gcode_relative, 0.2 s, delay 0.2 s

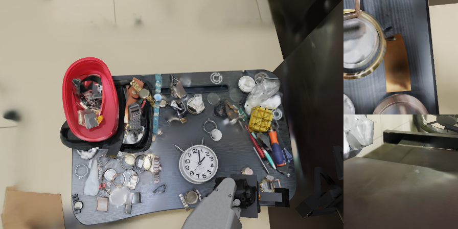R 440 -250 222, 93 -1 -37, 37 1 93, 89. L 384 -137 16, -9 -49 -87, -98 18 0, 33. Camera 405 158 806, 28 -13 -95, -12 -99 10

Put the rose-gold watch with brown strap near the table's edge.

T2 G91 G1 X0.0 Y0.0 Z0.0 A0.0 B0.0 C0.0 S48.1
